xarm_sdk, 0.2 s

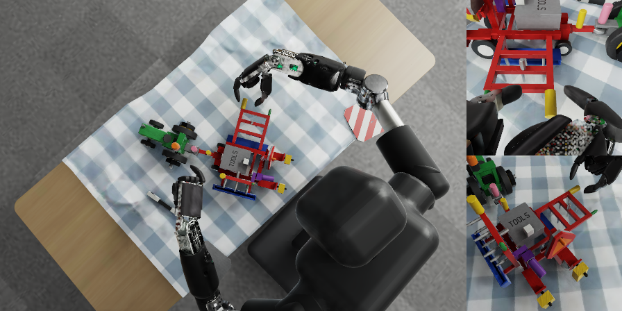R 458 -109 97, -43 71 -55, 86 52 0, 46, tips 16 15 146, -2 84 141, -2 40 81, -17 39 79, -33 39 78. L 414 182 160, 62 -22 -75, 4 -95 31, 64, tips 8 6 147, 22 93 138, 14 40 79, 28 40 75, 44 41 72. Camera 292 112 1104, 7 -7 -99, -70 -72 0
right.set_servo_cartesian([457.5, -109.5, 96.5, 179.6, -56.3, 121.4])
right.set_gripper_position(401)
right.move_thumb(15.6, 14.6, 146.4)
right.move_index(-1.6, 84.1, 140.6)
right.move_middle(-2.1, 39.9, 81.3)
right.move_ring(-16.7, 38.9, 79.2)
right.move_little(-33.1, 39.3, 78.4)
left.set_servo_cartesian([413.6, 182.2, 160.0, 157.2, -35.8, 15.9])
left.set_gripper_position(565)
left.move_thumb(7.9, 6.3, 147.0)
left.move_index(22.4, 93.2, 137.9)
left.move_middle(13.7, 40.4, 79.0)
left.move_ring(28.0, 39.8, 75.2)
left.move_little(44.2, 40.5, 72.0)

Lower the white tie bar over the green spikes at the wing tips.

right.set_servo_cartesian([457.4, -109.5, 96.4, 179.6, -56.3, 121.3])
right.set_gripper_position(375)
right.move_thumb(15.6, 14.3, 146.4)
right.move_index(-1.6, 84.2, 140.6)
left.set_servo_cartesian([416.2, 193.5, 129.9, 163.4, -38.0, 14.8])
left.set_gripper_position(517)
left.move_thumb(7.8, 7.6, 147.1)
left.move_index(22.3, 92.0, 137.9)
